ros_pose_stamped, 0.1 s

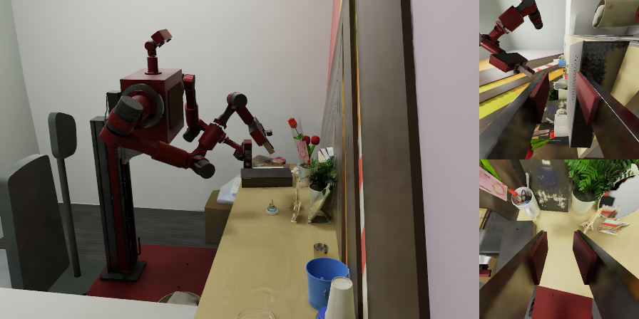R 506 44 245, 56 14 -81, 14 -99 -8, 28. L 384 317 78, 13 -99 0, 0 0 -100, 30. Camera 564 -1837 882, -10 93 -34, 99 10 0
right_pose: {position: {x: 0.5063, y: 0.0439, z: 0.2452}, orientation: {x: -0.950, y: -0.057, z: -0.300, w: 0.058}}
right_gripper: {position: 0.0285}
left_pose: {position: {x: 0.3843, y: 0.3171, z: 0.0779}, orientation: {x: -0.048, y: 0.704, z: -0.707, w: 0.045}}
left_gripper: {position: 0.0304}

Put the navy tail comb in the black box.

right_pose: {position: {x: 0.5064, y: 0.0439, z: 0.2452}, orientation: {x: -0.950, y: -0.057, z: -0.300, w: 0.058}}
right_gripper: {position: 0.0280}
left_pose: {position: {x: 0.3791, y: 0.3494, z: 0.1108}, orientation: {x: -0.047, y: 0.706, z: -0.705, w: 0.044}}
left_gripper: {position: 0.0297}
